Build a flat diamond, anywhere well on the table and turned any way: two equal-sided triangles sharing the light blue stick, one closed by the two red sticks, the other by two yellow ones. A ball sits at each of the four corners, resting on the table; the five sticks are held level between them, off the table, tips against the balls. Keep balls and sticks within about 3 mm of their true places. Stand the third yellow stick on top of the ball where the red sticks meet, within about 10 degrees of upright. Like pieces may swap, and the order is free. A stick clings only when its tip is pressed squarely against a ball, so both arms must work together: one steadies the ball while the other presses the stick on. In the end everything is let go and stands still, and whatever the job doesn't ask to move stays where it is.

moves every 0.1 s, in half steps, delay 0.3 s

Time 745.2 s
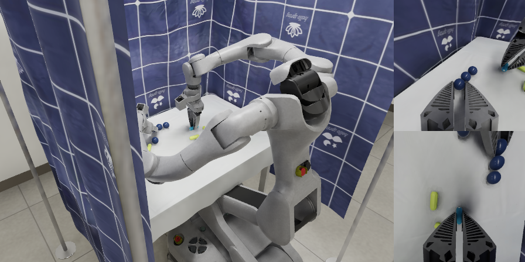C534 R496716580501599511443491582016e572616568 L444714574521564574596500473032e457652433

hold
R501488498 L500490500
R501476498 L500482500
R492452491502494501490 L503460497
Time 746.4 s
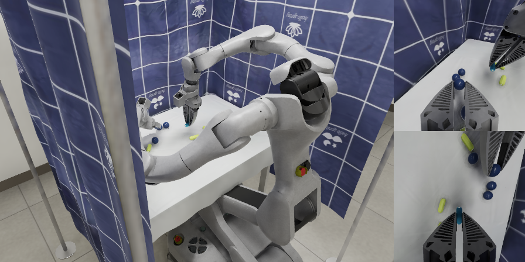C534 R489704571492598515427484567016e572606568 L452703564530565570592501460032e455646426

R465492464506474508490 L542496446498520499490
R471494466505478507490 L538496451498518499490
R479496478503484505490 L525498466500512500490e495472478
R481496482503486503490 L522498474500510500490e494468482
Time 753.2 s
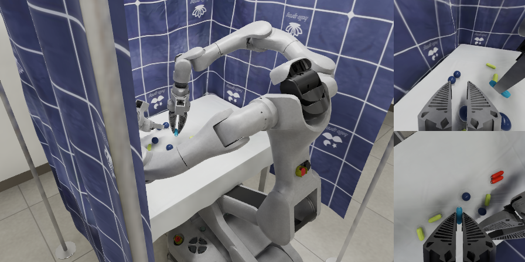C534 R477703548490599503401490491016e567601564 L452702566539557572588500453048e452640427

R506500505502490494490 L492502516
R508504499501484493490e486486486 L493504512502498501500
R511506499502478491490e481486482 L491506511
R501494498504476493490 L493506512502498501500
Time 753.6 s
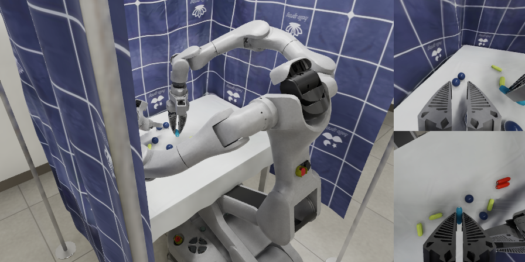C534 R476701547493600503402493481016e564599562 L450703570537556574589500455048e453641430

R503496500502484494490 L495504509
R507502501503478490490 L497504503
R511506496505470488490e470498470 L497502500
R506504492502478491490e478484474 L497502500
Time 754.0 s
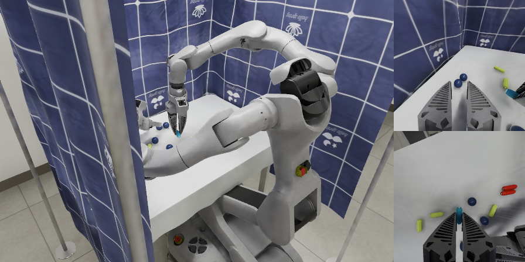C534 R477702547497600502405498468016e561598559 L449703572536555575590500456048e453641431

R501496498504486495490 L497502500
R499494502503488497490
R503498505503492497490
R505502507e497492495
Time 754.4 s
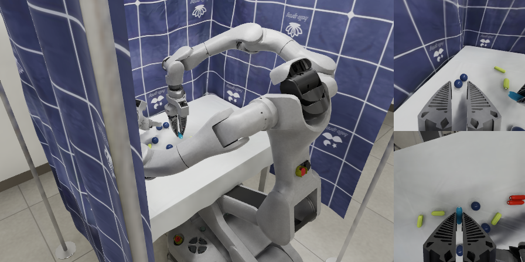C534 R479703545503600504411504455016e557598555 L449703572536555575590500456048e453642432

R505502504e498490496
R500496503
R501496506
R502498504
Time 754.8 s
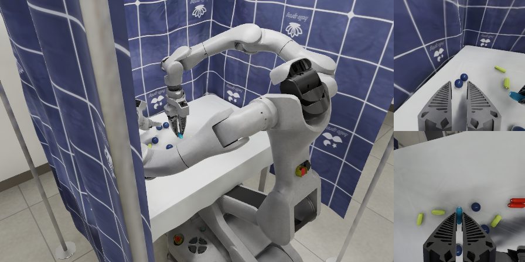C534 R479703545504600504412506452016e556598554 L449703572536556575590501457048e453642432

hold
hold
hold
hold
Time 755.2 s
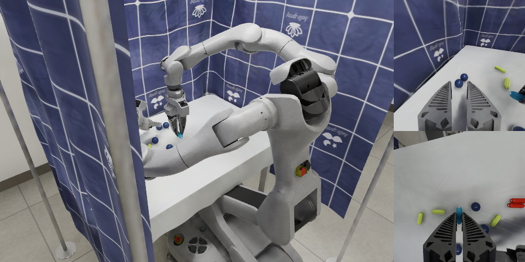C534 R479702546504600505413506452016e556597554 L449704572536556575590501457048e453642432

hold
R500500500 L504518508
R500500500499502502490 L506534515
R500500503500508503490 L512544526
R501498508502512504490e508466499 L516546531500498497500
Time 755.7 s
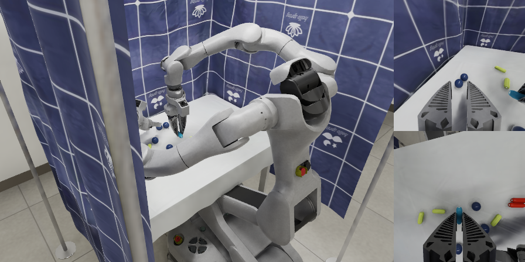C534 R479702546504600505413506452016e556596554 L449705573536556575590501456048e453642433

R502498510502516507490e516456500 L516530528
R500494510502518510490 L511516522
R501494514501522511490 L505504512500500500476
R502496517501526511490 L502500504500500500476
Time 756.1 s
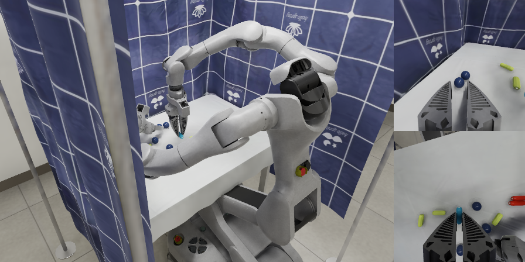C534 R480703546502600505410504458016e558593554 L451713578536556575590500457048e454645437

R503496518501528511490 L499498502500500500491
R505496519501530514490 L500500500500500500492
R506496521501532514490 L500486500500500500492
R506494521503532513490 L500474500500500500492
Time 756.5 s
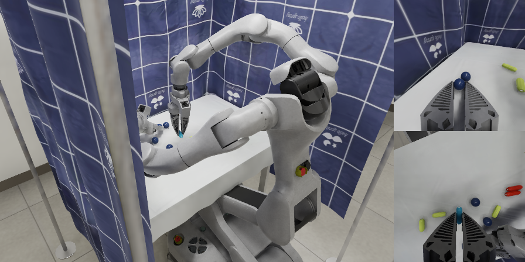C534 R480703548495600505404497473016e563586556 L452714579536556575590500457033e455646439

R505496519503530513490 L506452487500502500490
R505496519501528511490 L516438474500504500490
R504496517501520508490 L515452476
R504498514502516507490 L523480459497508500490
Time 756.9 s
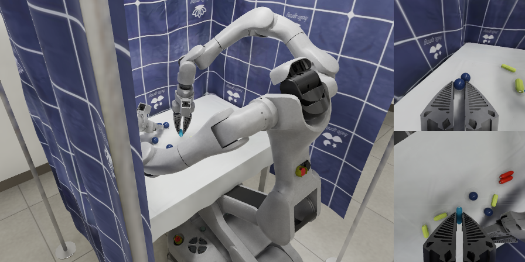C534 R481702550487599507401487494016e568581558 L452710578536556575590501457033e454644437

R503498513502518507490 L535494441496510499490
R503496513501518508490 L539496434496510499490
R501496508501512506490 L528502450496508499490
R501496506501512506490 L527502452497508500490e504502467
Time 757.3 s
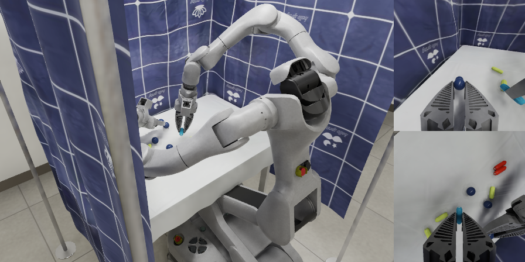C534 R482703552483598510402482508016e571579559 L457703571539557572588502452033e453642430

R498494506501516508490 L536496444497510500490e506500458
R499494507501516508490 L542508431493512502490
R498494506501510506490e508508509 L528508450494508501490
R499496504502510504490e505510509 L529502452496508499490
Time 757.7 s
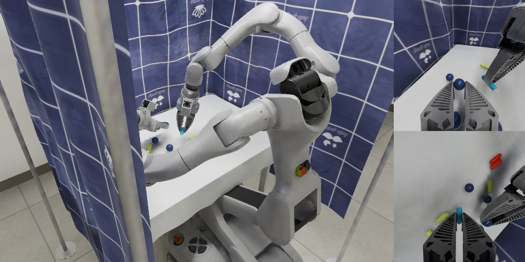C534 R483703554480597512404478518016e572578560 L463702561543558569584502446033e453640422

R502502504500510503490 L534496445497508500490
R504504501499510504490 L533498447497508500490
R500502500499508504490 L528502456497508500490
R501500498 L520500470498506499490
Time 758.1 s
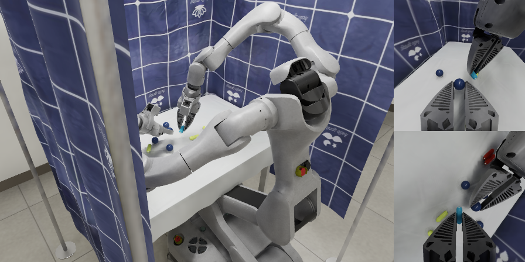C534 R483702556477596514406474525016e574579561 L469702550546561564581501441033e454638416

R501500498499504502490 L521498481498506499490
R500500500500506503490 L526496488
R498500499500506503490 L525496489498504499490
R500502497 L519498490497504500490
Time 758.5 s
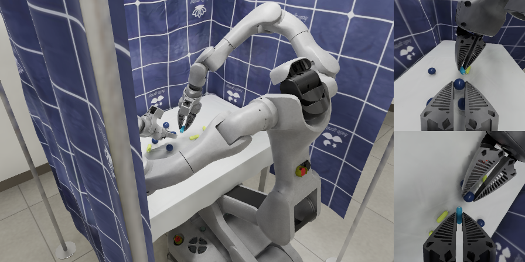C534 R483702556476596515408473528016e574579561 L473702544548563561578501438033e455635411

L518498491
R501502498499504502490 L514498493
L509498495498502499490
L507498501
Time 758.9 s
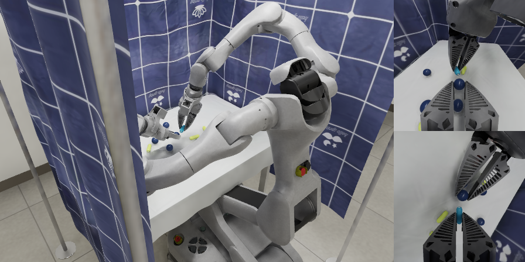C534 R483702556475596516409472530016e574579561 L477702542549563560576501436033e455635410

L508498506
R498500499500502503490 L504500508
L501500506
hold
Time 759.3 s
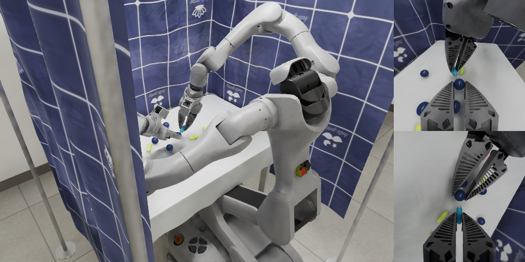C534 R483702556475596516410471532016e575580562 L478702542550563559576501435033e455635410

hold
hold
hold
hold
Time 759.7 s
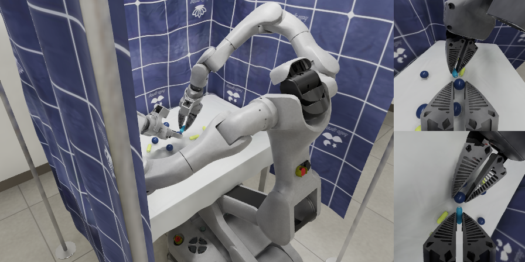C534 R483702556474595516410470533016e575580562 L479702543550563559576500435033e454635411

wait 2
R499498494
R498498490
R498498493
R497500495
R496500492
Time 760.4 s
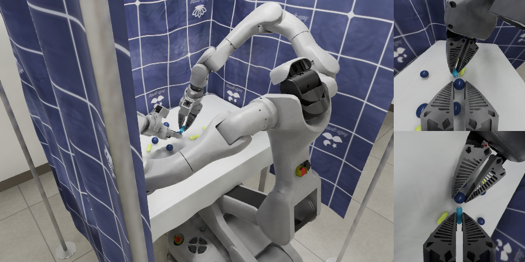C534 R483701555474595516410470533016e575580562 L478702543550563559576500435033e454635411

R495500491
R497500495
R498500493
R496500492
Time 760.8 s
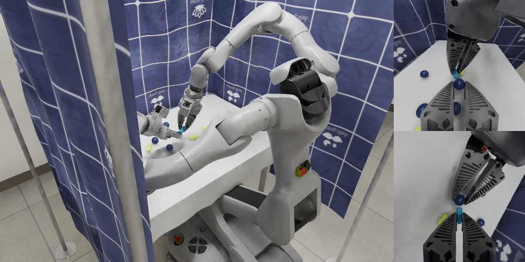C534 R482701554474595516410470533016e574580561 L478702543550564559576500435033e454635411

R496500492
R498500493
hold
hold
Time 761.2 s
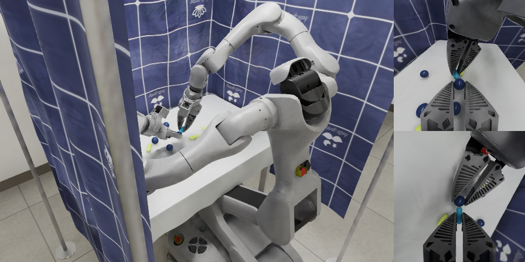C534 R482701553474595516410470533016e573580561 L478702543550564559576500435033e454635411

hold
R498498499
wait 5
R500498500
R500496500
R498496499
R498498499
hold
hold
L500498500500500500516
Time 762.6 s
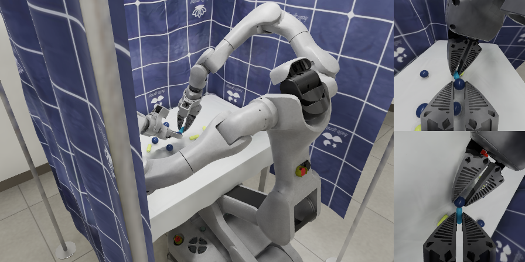C534 R482701553474595516410470533016e573580561 L478702543550564559576500435033e454635411

L500498500500500500516
L500500500500500500512
R502500504
R502500504
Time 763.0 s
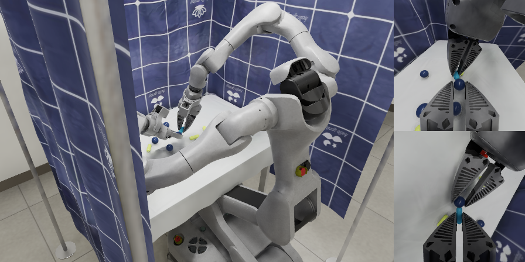C534 R482701552474595516410470533016e573580561 L478702543550564559576500435045e454635411

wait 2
L497494495
L493490489
R503500500500496497490 L485476477
R503502500499492494490 L478466467
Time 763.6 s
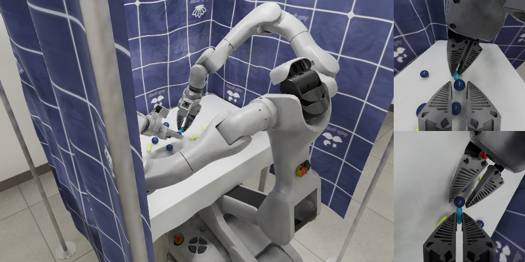C534 R482701552474595516410470533016e573580561 L478702543550564559576500435046e455634410

R503502497498480490490 L468484461503492497500
R504502493496468486490 L465504458505482497500
R503500490494464485490 L470534455504478495500
R502502491496468486490 L482546456502480494500e530492447
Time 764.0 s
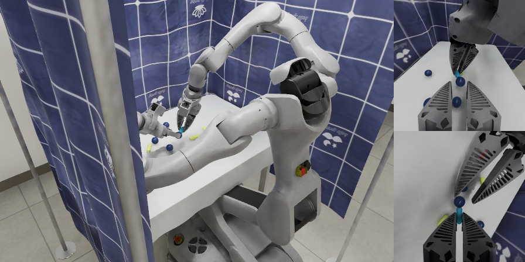C534 R482701552477596513407474527016e573579560 L473695538549562561578501437046e456630405

R502504494498478490490 L491540467499486494500e525518461
R508508491498480490490 L507550467496488492500
R509508492496476489490e492524506 L499536476499488494500
R508508494498478490490e492526506 L501530477501490496500e521530471
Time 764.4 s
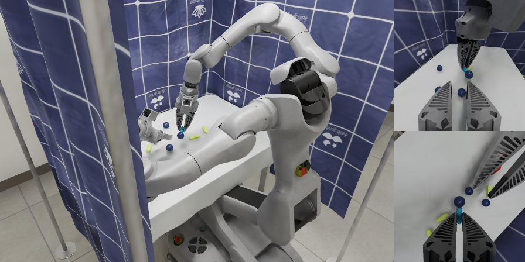C534 R482700551483598507402482507016e572580561 L466698533541558571586502449046e461625395

R503508490498486493490 L501524483500494497500e520548475
R503506487498478490490 L508526484498496493500
R504506485499468486490 L503514490501496496500
R503506487499478489490 L498510493e514536486
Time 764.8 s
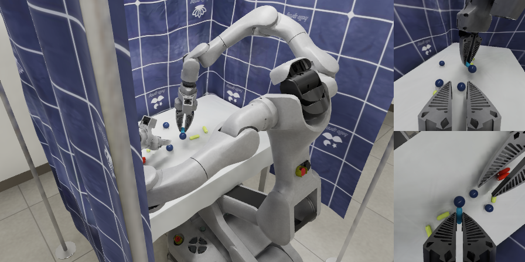C534 R483701551488599504401488494016e571583561 L464702530536557574589502455046e464629390

R504506485500476490490 L501510496e513540490
R506506487500466487490 L504500501
R506508484501462486490
R507508485501464486490
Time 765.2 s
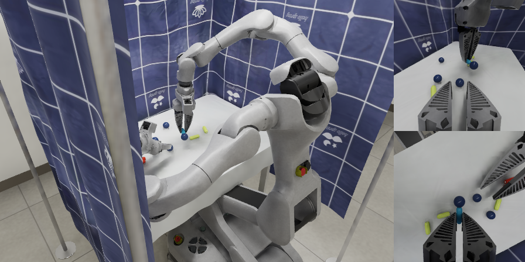C534 R484701550495600503403496477016e567587560 L465704528536556575590500457046e466634388

R506506487502472488490 Le507520498
R503506490502482491490 Le508524496
R504506493501490496490e486496486
R502506494e495492491
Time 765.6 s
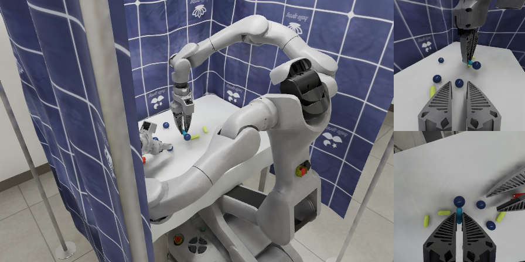C534 R484702548503600504411504455016e562591557 L464704528536556575590500457046e467637388

hold
hold
hold
hold
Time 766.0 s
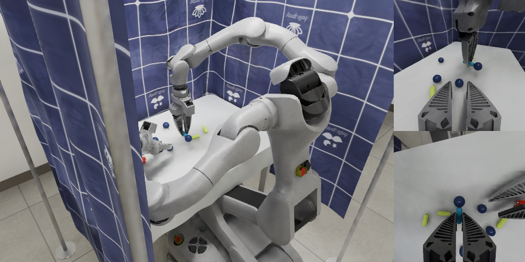C534 R485703547504600505413506451016e560591556 L465704528536555575590500457046e467639388

hold
hold
hold
R503500500501494498490 L503518505
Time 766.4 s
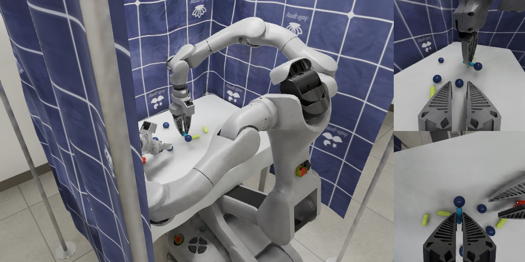C534 R485703547504600504413506451016e560591555 L465704528536556575590500457046e467640388

R503500497503488497490 L507534514
R504502493504476495490 L509538523
R505504488505466494490 L509534533
R506508484506462492490e478498474 L507522529
R506508484506462492490e477496471 L501508524
R505504491508460494490 L498504512502498501477
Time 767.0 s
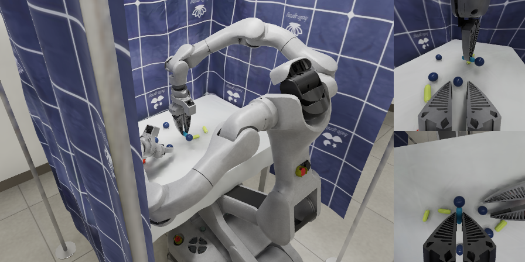C534 R485702547506599509422510438016e558592553 L468713532536556574590499456046e467643390

R505504491507462495490 L496500505500498500477
R503504487507462495490 L500500500500500500491
R504502483507460495490 L502502501500500500493
R504502483504460495490 L503490500500500500493
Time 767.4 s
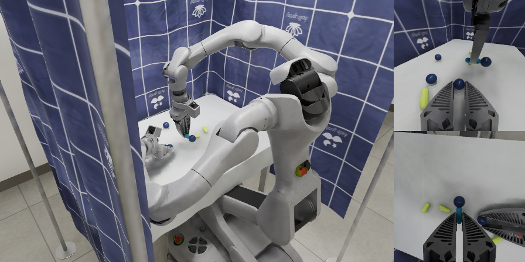C534 R487703545507598516443518420016e554592549 L468713535535556575590500457032e466645393

R506502484504460495490 L503476500500500500493
R507504485505462497490 L513458487497500500490
R506504484504464498490e504510511 L528448476494502501490
R505502488501478498490e506516515 L528470476
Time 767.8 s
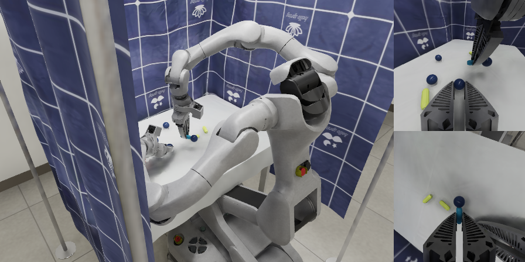C534 R487704543505597523468523408016e552591547 L468711535535556575590501457032e466644392

R512510492500480497490 L538506469494504501490e515500479
R509508489501472498490 L550524458492504501490e521506471
R509508486498476499490 L550528461492504501490
R509508486498472499490 L532540477494502501490
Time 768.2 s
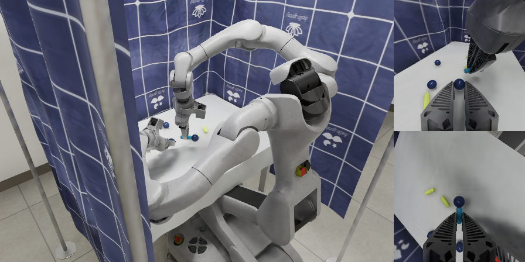C534 R487703542500596527488527404016e553592548 L472703531535558574590502456032e467640388

R510508485501464498490e509520520 L519550490
R512510482500462497490e512522523 L513538497
R514512486500462497490 L503524500
R514510483500462497490 L499512502
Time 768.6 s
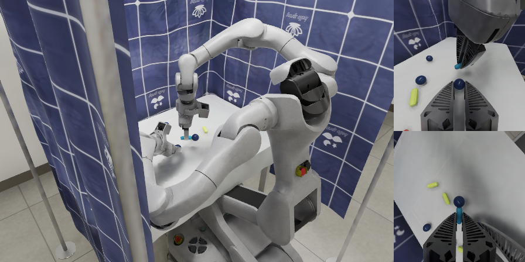C534 R487703540494596528510529405016e554593550 L479710526536561570589501454032e470641385

R515510481497462497490 L499504502
R517514483497462497490
R518520484498462496490e518512522
R516528484498470496490e514502514
